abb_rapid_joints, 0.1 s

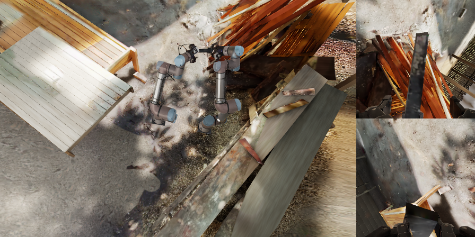R joints -67 -87 -41 -96 120 -84, 423 -102 476, 38 71 -60, -70 -21 -69, 38. L joints -99 -72 -59 -77 75 67, 362 14 498, 79 -40 -46, 59 30 75, 87. Camera -804 84 1822, 37 -1 -93, 16 -98 8
T_ROB_R: MoveAbsJ [-67.1,-87.2,-41.2,-95.6,119.8,-84.1], vmax, fine, tool0;
T_ROB_R: g_MoveTo 38.3;
T_ROB_L: MoveAbsJ [-99.4,-72.1,-59.2,-77.2,74.7,66.9], vmax, fine, tool0;
T_ROB_L: g_MoveTo 87.1;

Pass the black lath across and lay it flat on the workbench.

T_ROB_R: MoveAbsJ [-67.6,-87.1,-41.3,-95.5,119.4,-83.7], vmax, fine, tool0;
T_ROB_R: g_MoveTo 0.2;
T_ROB_L: MoveAbsJ [-99.6,-72.3,-59.1,-77.2,74.8,66.8], vmax, fine, tool0;
T_ROB_L: g_MoveTo 87.2;
